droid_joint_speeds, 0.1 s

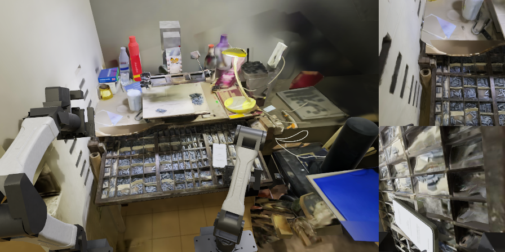R joints -27 135 34 62 -14 82, 385 -334 -102, 78 -13 -61, -60 15 -79, 34. L joints 1 73 72 -41 0 -1, 340 234 227, 74 1 -67, 2 -100 1, 73. Camera -321 -75 776, 77 -9 -63, -12 -99 0

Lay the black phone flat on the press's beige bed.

[-0.02, 0.19, 0.07, 0.17, -0.01, -0.01, 0.54, 0.00, 0.00, 0.00, 0.00, 0.00, 0.00, 0.01]
